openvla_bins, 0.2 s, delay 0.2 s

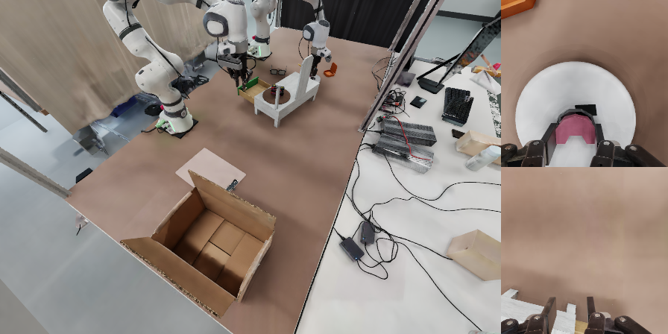R -51 -425 1033, 1 58 81, -87 -39 29, 36. L 463 -688 1509, 2 58 81, 0 81 -58, 42. Camera 864, -2 -58 -81

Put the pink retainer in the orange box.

128 128 128 128 128 128 104 130 118 115 128 124 123 3
